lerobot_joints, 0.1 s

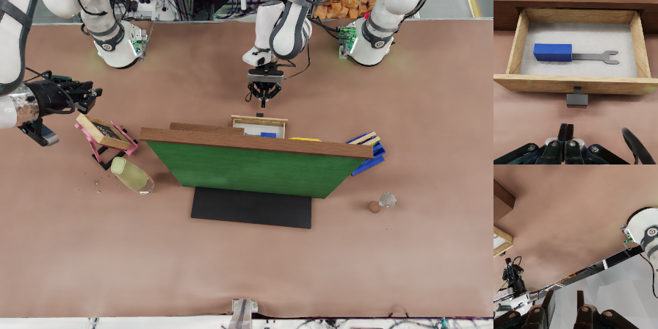R joints -119 -28 106 -90 40 53 29, 426 -383 395, -64 35 -68, -57 -81 13, 26. L joints -110 25 44 -141 45 168 -110, 265 78 48, 49 -4 -87, -8 -100 0, 0. Camera 870 30 1042, -34 -1 -94, 0 100 -2
{"right_j1.pos": -119.0, "right_j2.pos": -28.3, "right_j3.pos": 106.3, "right_j4.pos": -89.9, "right_j5.pos": 39.9, "right_j6.pos": 52.8, "right_j7.pos": 28.6, "right_grip.pos": 30, "left_j1.pos": -110.1, "left_j2.pos": 24.8, "left_j3.pos": 44.1, "left_j4.pos": -140.8, "left_j5.pos": 44.9, "left_j6.pos": 168.5, "left_j7.pos": -110.2, "left_grip.pos": 0}

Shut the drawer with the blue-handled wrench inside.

{"right_j1.pos": -119.0, "right_j2.pos": -28.3, "right_j3.pos": 106.3, "right_j4.pos": -89.9, "right_j5.pos": 39.9, "right_j6.pos": 52.8, "right_j7.pos": 28.6, "right_grip.pos": 30, "left_j1.pos": -107.1, "left_j2.pos": 28.9, "left_j3.pos": 42.6, "left_j4.pos": -137.4, "left_j5.pos": 44.4, "left_j6.pos": 170.4, "left_j7.pos": -108.9, "left_grip.pos": 0}
